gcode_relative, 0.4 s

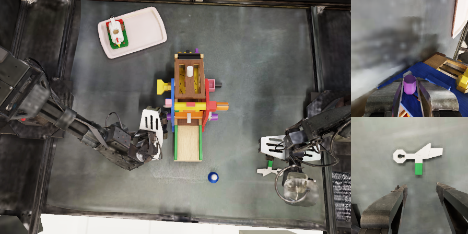R -126 -255 60, -18 3 -98, 9 100 1, 36. L -21 73 54, 68 -22 -70, 72 3 70, 19. Camera -225 26 863, 25 2 -97, 5 -100 0

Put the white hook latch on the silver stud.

T1 G91 G1 X-0.1 Y0.2 Z-0.7 A0.0 B0.0 C0.0 S36.4
T2 G91 G1 X0.1 Y-0.7 Z2.1 A-0.2 B0.0 C-0.1 S0.0
